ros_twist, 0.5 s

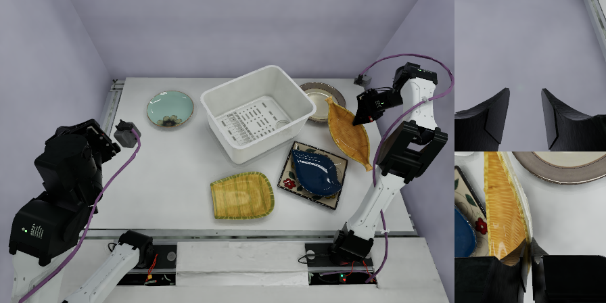R 439 -427 122, 31 46 -83, 60 -77 -20, 2. L 197 386 398, 90 35 -26, -18 -25 -95, 42. Camera -115 46 863, 50 -1 -87, -1 -100 0

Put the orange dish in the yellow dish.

right_twist: {linear: {x: -0.075, y: 0.038, z: 0.122}, angular: {x: 0.03, y: -0.08, z: -0.21}}
right_gripper: {position: 0.000}
left_twist: {linear: {x: 0.000, y: 0.000, z: 0.000}, angular: {x: 0.00, y: 0.00, z: 0.00}}
left_gripper: {position: 0.042}
